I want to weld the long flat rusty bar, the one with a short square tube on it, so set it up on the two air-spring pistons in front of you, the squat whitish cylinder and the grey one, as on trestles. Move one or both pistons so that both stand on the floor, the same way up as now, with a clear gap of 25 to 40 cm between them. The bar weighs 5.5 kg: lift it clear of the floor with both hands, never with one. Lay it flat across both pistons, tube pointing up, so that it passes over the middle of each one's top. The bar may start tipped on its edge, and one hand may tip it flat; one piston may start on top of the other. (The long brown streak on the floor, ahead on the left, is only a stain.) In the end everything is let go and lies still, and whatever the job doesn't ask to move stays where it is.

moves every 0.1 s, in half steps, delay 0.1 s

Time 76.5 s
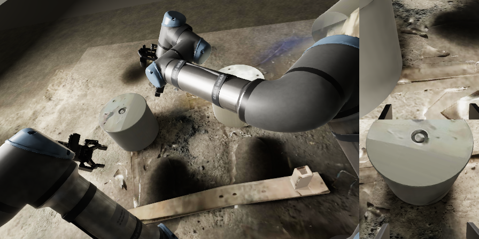C549 R434650420451587495491501600088 L364693370573568508510501400088

L503502486
L501502486
L501502488
L501502488
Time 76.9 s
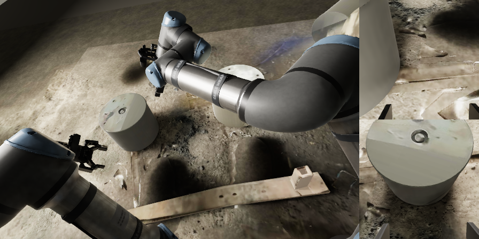C549 R434650420451587495491501600088 L365692369572569508510501400088

L501502488498500502500
L503502486
L503502486
L503504486498500504500
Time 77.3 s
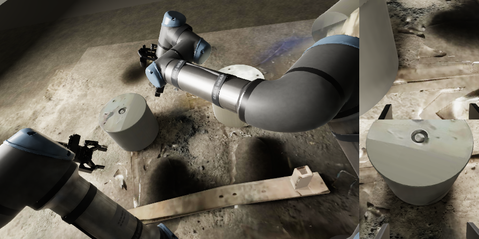C549 R434650420451587495491501600088 L365692368571570507510500400088

L501504488
L501504490
L501504492
L501504492
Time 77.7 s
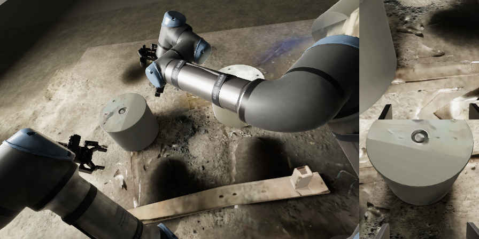C549 R434650420451587495491501600088 L365692367571571507510500401088

L500504494
L500504494
L498504496
L498504496
L498502496
L498502496
L500502498
L500502498
hold
L500502498
L500502498
L500502498
L500502498
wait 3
R504498496
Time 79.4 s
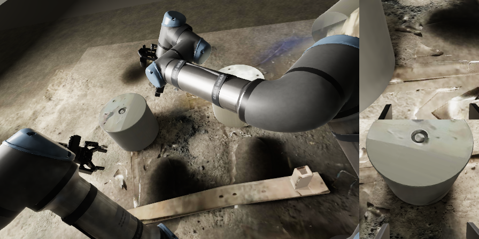C549 R434650420451587495491500600088 L365692367570571507510500400088

R519490485500500496500
R542480469500500494500
R574470445501500490500
R606462421501500486500
R640456396501500482500
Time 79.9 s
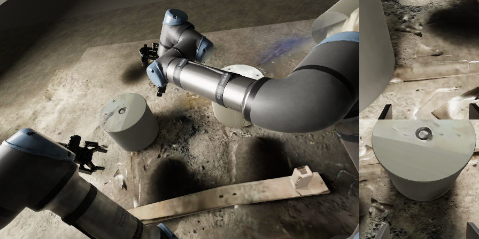C549 R438648417452588495491500600088 L365692367570571507510500400088

R672458370502500478500
R703464348504500474500
R665476376503500480500
R684486361504500478500
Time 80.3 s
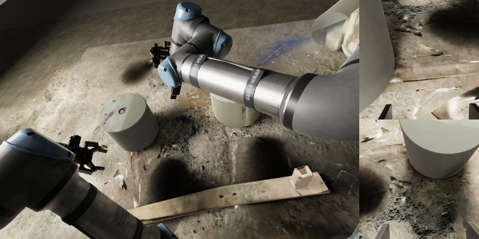C549 R457642403460592496491500600088 L365692367570571507510500400088

R706500344504500476500
R667506374501500480500
R695520352502498478500
R718538335502498474500
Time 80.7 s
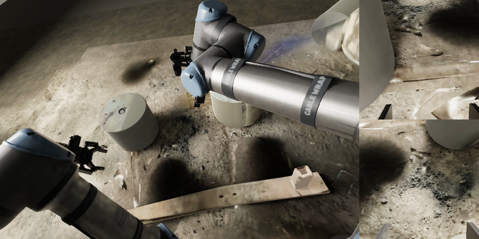C549 R479641386468595498491500600088 L365692367570571507510500400088

R678536366501498480500
R701554348502498476500
R716576339502498476500
R674566370501498480500
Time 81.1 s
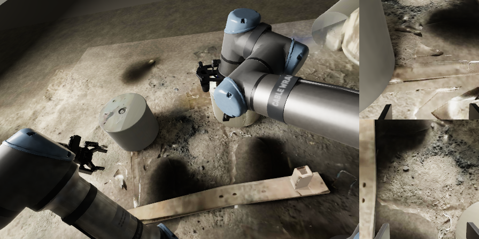C549 R502645369477597498490500600088 L365692367570571507510500400088

R691584359502496478500
R697600356502496476500
R657584385501496482500
R663598381501496480500
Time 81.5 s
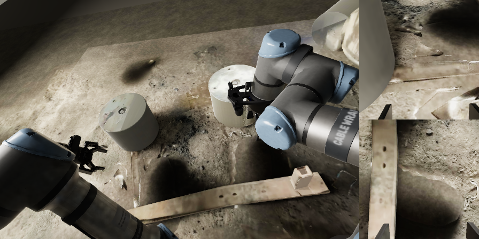C549 R525654352486599499489500599088 L365692367570571507510500400088

R661608385501496480500
R660616387501496480500
R650616394501496482500
R627602411501498484500
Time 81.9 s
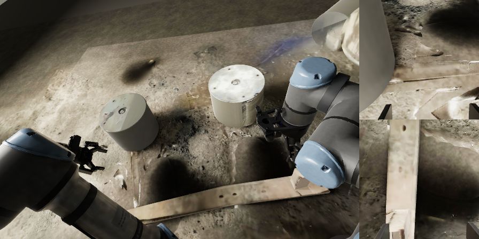C549 R544666338494600499488500599088 L365692367570571507510500400088

R595580435501498488500
R561554458501498492500
R536532476
R519518487
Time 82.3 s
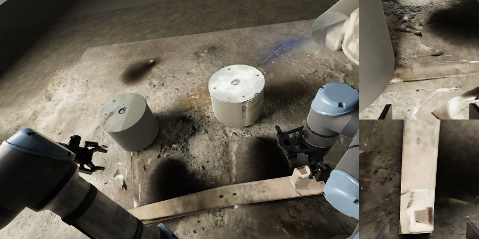C549 R557676329499600500487500599088 L365692367570571507510500400088

R509508493
R504504496
R502504498
hold
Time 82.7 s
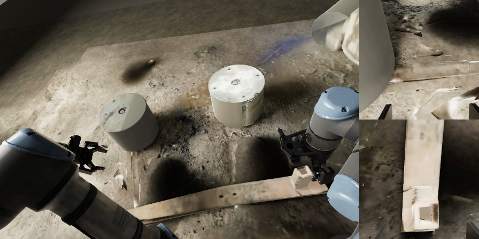C549 R558677328500600500486500599088 L365692367570571507510500400088

hold
L504500494
L519496483497502508500
L543492465495504516500
L570490443492506526500
L596488419489508535500
L618492394487508545500
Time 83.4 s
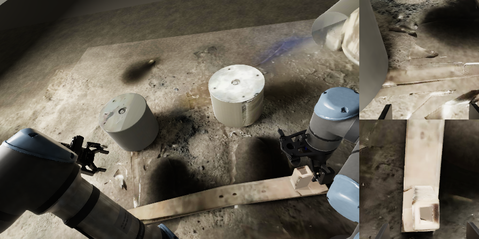C549 R559678328500600500486500599088 L371691362565576504508498400088

L631498373486506555500
L639506354488504561500
L640516340489500565500
L633526329491496568500
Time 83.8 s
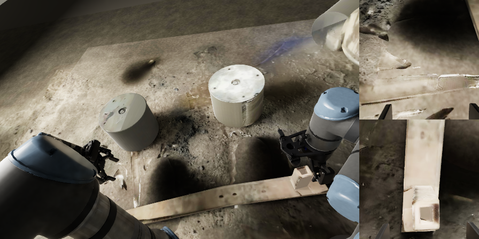C549 R559678328500600500486500599088 L385691349549587498506494400088

L623538326495494568500
L608546331499490566500
L594550342504490562500
L576550361504488554500
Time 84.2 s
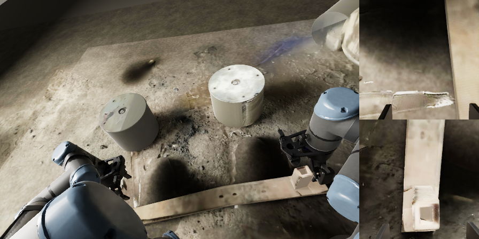C549 R559678328500600500486500599088 L400694329523597497510494401088

L558546386505490544500
L540536415506492532500
L524524444505494520500
L514514467503496512500
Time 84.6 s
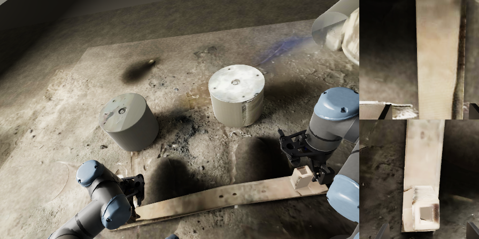C549 R559678328500600500486500599088 L408700314504600499515499401088

L507508482502498506500
L505504492
L502502496
hold
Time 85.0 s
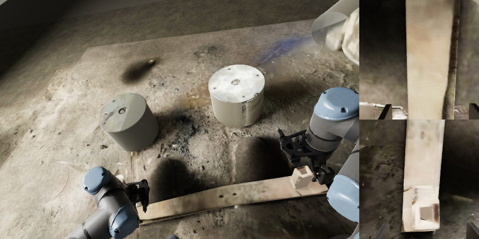C549 R559678328500600500486500599088 L409701311500600500516500401088

hold
hold
R502504500500500500465 L512504501500500500495
R502508500500500500465 L524510502500500500495
R502512500500500500465 L534512502500502500495
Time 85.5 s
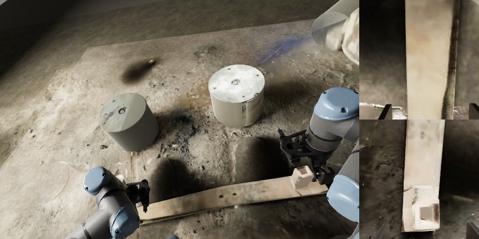C549 R559678328500600500486500599088 L409701311500600500516500401088

R504516500 L540516501
R504518500500500500477 L544518501
R504520500500498500492 L546518501
R504520500 L546518501
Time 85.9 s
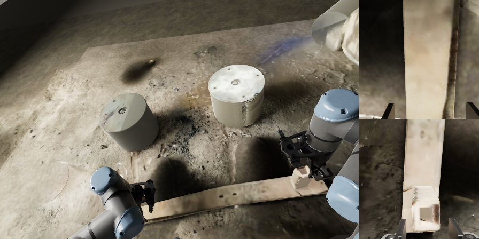C549 R559679328500600500486500599053 L414703311500600501516501401082

R504518500 L542516503
R504524500 L532518502
R502528500 L522520502
R502530500 L512522501
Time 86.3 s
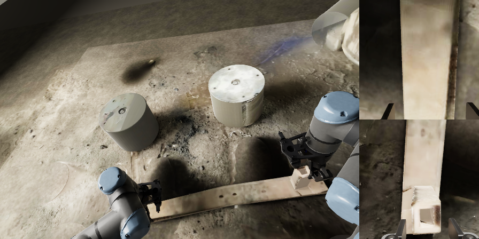C549 R559681328500600500485500599053 L419705312500600501515501401082

R502532500 L508522501
R502530500 L504522498
R502528500 L502520498
R502526500 L502520498
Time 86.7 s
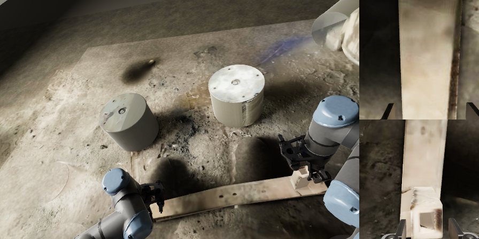C549 R559685328500600500485500599053 L420707312500600501515501401082

R500524500 L502518500
R500522500 L502516500
R500522498 L502514500
R500520498 L500512500
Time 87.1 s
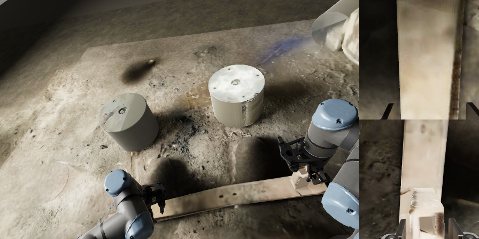C549 R559687328500600500485500599053 L420709312500600500515501401082

R500518498 L500512500
R500516500 L500510500
R500514500 L500510500
R500512500 L500508500
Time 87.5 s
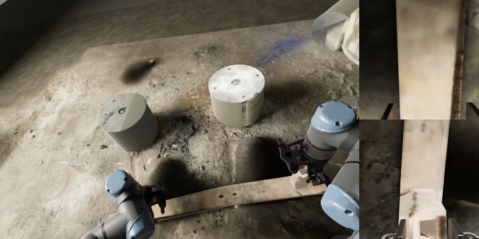C549 R559689328500600500485500599053 L420710312500600500515501401082

R502512500 L500508500
R502512498 L502508498
R502512498 L502506498
R502510498 L502506498
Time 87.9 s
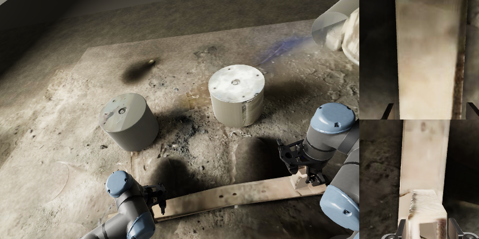C549 R559690328500600500485500599053 L420711312500600500515501401082

R500510500 L500506500
R500510500 L500506500
R500510500 L500508500
R500510500 L500508500
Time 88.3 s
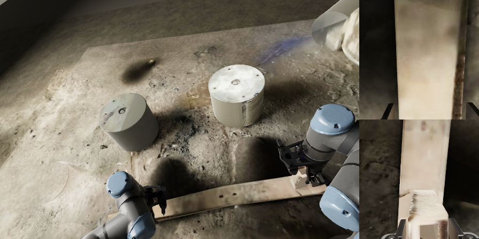C549 R559691328500600500485500599053 L420712312500600500515501401082

R502512500 L500508500
R502510500 L500506500
R502508498500500500474 L500504500498500500474
R502506498500500500474 L500502500498500500474
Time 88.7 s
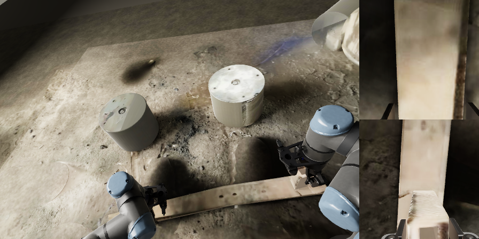C549 R559692328500600500485500599053 L420713312500600500515501401082

R502504498500500500474 L500502500500500500474
hold
R500502500500500500485 L500500498500500500485
R500502500500500500488 L500500498500500500485
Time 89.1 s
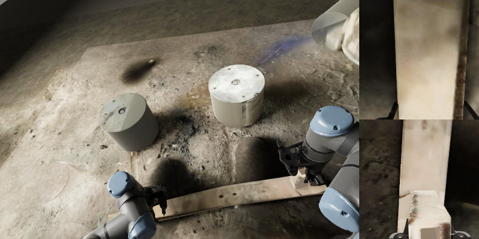C549 R559693328500600500485500599039 L420713312500600500515500401072

R500502500500500500487 L502500498500502500485
R500502500500500500487
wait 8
R500500500 L500496500
R500498502 L500494500
R500496502 L500490502
R500500500 L500500500
hold
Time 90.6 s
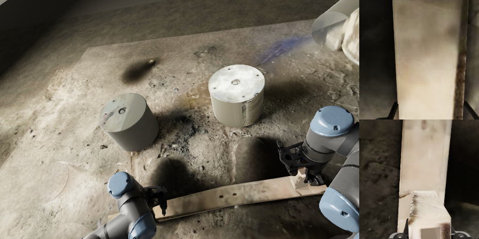C549 R559693328500600500485500599039 L420713311500600500515500401072

L498500502
L498510500
R500500498 L498510498
L502500494
L503510492
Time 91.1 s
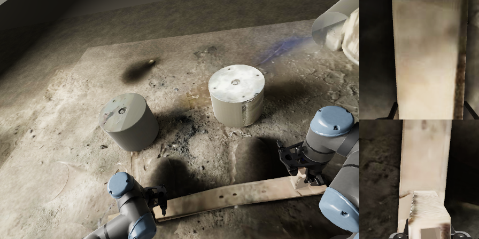C549 R559693328500600500485500599039 L420713311500600500515500401072

L500510494
L498510496
R498500502 L499500492
L499510490
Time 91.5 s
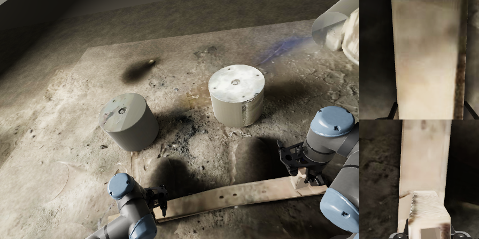C549 R560693328500600500485500599039 L420713311499600500514500401072

L503500488
R500498500 L503500492
R504490496 L500500494
R504490496
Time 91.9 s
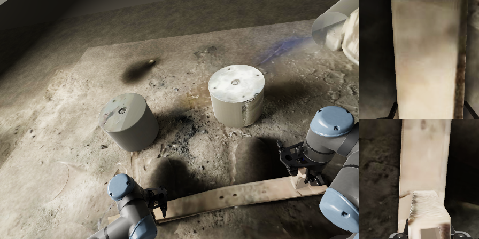C549 R560693328500600500485500599039 L421713310499600500515500401072

R502490498
R502490502
R500492504
R500490504
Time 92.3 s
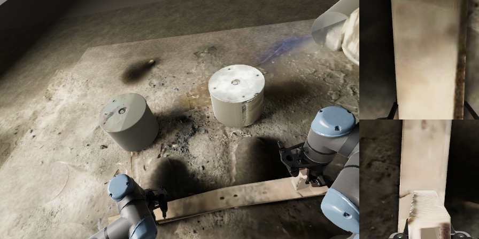C549 R560693327500600499485501599039 L421713309500600500514500401072

R500492504 L496500504
R498492506 L496500504
R498492506 L494500504
R498494506 L494500504
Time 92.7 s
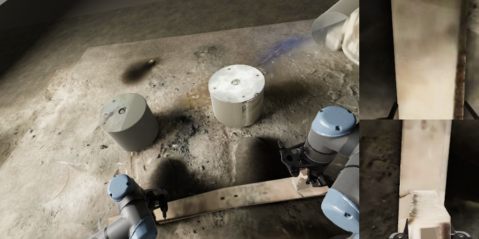C549 R560693327500600499485501599039 L421713309500600500514500401072

R498494506 L494500504
R498494506 L496500504
R498492506 L496496504
R500500500500500500490 L500500500
hold
R503500490 L500510498
R503500480 L500520498
R501500482 L504510494
R499500486 L507498490
R499500490 L509488489500500498483
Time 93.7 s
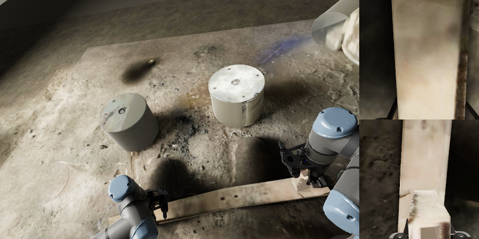C549 R561693326500600500485500599039 L421714309499600500514500401073

R498500494 L511480485498500498485
R500500500 L507482488500500498485
L505484490500500498485
R502498502 L507492488
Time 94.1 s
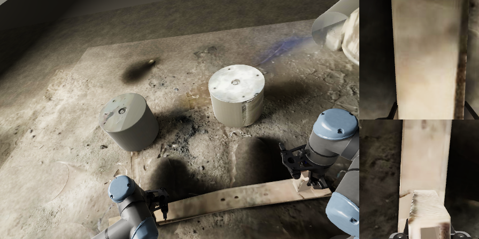C549 R561693325501600500485500599039 L421713308499600500515500401072

R506492498 L502496494
R508490499
R509492491 L498512498
R504492494 L496510500
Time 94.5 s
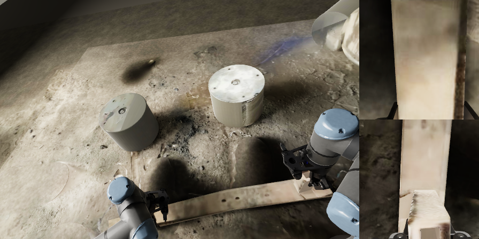C549 R562692324501600499485501599039 L422713307501600499515499401072

R502492496 L494508502
R502494498 L492504503
R502492498 L494502502
R502492498 L496500502
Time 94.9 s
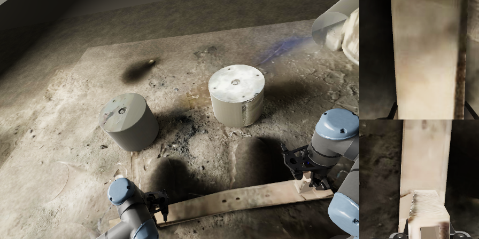C549 R562692324500600499485501599039 L422714307501600500514500401072

R502492500 L496502502
R502494502 L496500504
R500494502 L496500504
R500494502 L496500504
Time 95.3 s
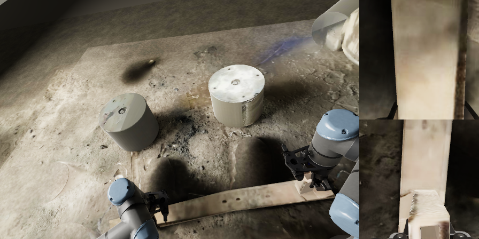C549 R562692323500600499485501599039 L422714306501600500514500401072

R500494504 L496500504
R500494504 L496500502
R500494504 L496500502
R500494504 L496496502
R500500500 L500500500
hold
R498500500 L502500500
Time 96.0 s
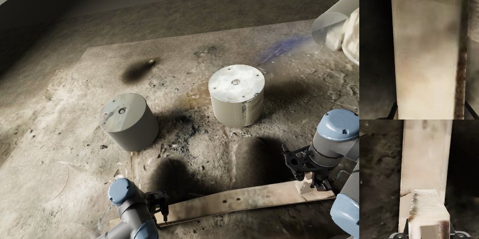C549 R562692323500600499485501599039 L422714306501600500514500401072

R496500500
R497500492
R497500492
R497500492
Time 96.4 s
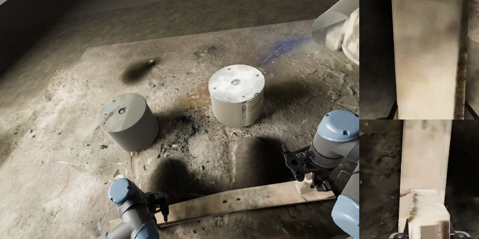C549 R562692323501600499485501599039 L422714306500600500515500401072

R497500492
R496500494
R496500496
R496500496
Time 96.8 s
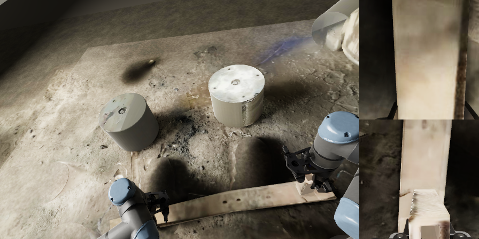C549 R562692322501600500485500599039 L422714306500600500515500401072

R496500498
R496500498 L502500506
R496500498 L502500506
R496500498 L502500506
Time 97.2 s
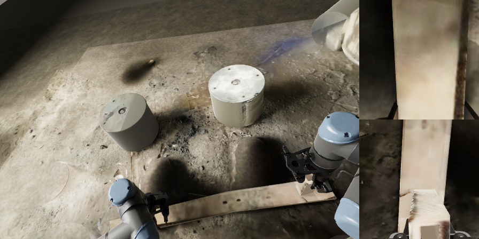C549 R562692322501600500485500599039 L422714306500600499515499401072

L502500506
L502500506
R496500498 L502500506
R496500498 L502500506
R496500498 L500500506
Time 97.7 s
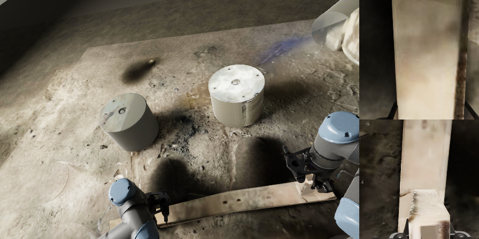C549 R563692322501600500485500599039 L422714306500600499515499401072

R496500498 L500500506
R496500498 L500500506
R496500498 L500500504
R496500498 L500500504
R496500498 L500500506
R496500498 L500500506
R496500498 L500500504
R496500498 L500500506
R496500498 L499500508
R496500500 L499500508
R496500500498500500527 L499498508502500498516
